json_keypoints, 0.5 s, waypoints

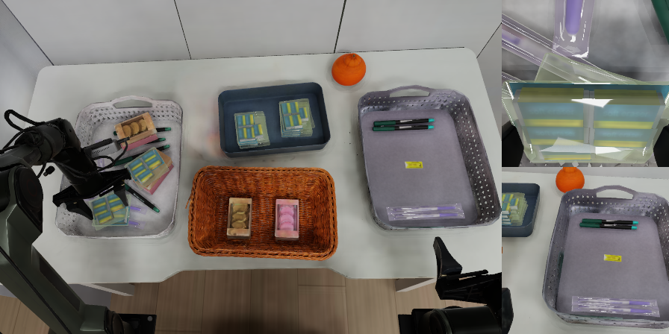R 113 -302 281, 88 2 -48, 4 -100 3, 100. L 276 367 40, -32 -12 -94, 34 -94 0, 76. Camera -2 1 864, 40 4 -92, -3 -100 -6
{"right": {"points": [8.3, -303.8, 338.8, 111.0, -242.0, 278.7, 115.6, -361.6, 282.8]}, "left": {"points": [314.0, 380.9, 152.5, 292.4, 322.2, 39.5, 259.6, 412.0, 39.5]}}

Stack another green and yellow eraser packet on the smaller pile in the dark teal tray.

{"right": {"points": [8.3, -303.8, 338.9, 111.1, -242.0, 278.8, 115.6, -361.6, 282.9]}, "left": {"points": [309.7, 379.8, 185.1, 290.5, 328.0, 70.4, 261.4, 407.6, 70.6]}}
